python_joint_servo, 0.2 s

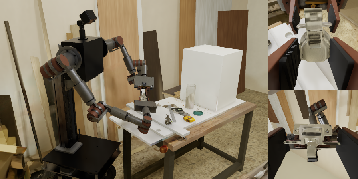R joints -59 94 111 -46 73 113 80, 445 -49 206, -38 92 3, -92 -38 11, 52. L joints -115 -86 139 -118 -25 76 -9, 425 8 225, 22 -74 -64, -93 -36 9, 30. Camera 941 -1617 887, -32 88 -34, 94 34 0
right.servo_j([-1.023, 1.633, 1.935, -0.797, 1.276, 1.971, 1.404])
right.gripper.move(0.052)
left.servo_j([-2.001, -1.502, 2.431, -2.051, -0.445, 1.328, -0.157])
left.gripper.move(0.030)

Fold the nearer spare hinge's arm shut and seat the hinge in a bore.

right.servo_j([-1.054, 1.646, 1.958, -0.812, 1.304, 1.969, 1.401])
right.gripper.move(0.047)
left.servo_j([-1.981, -1.492, 2.417, -2.053, -0.458, 1.279, -0.118])
left.gripper.move(0.024)
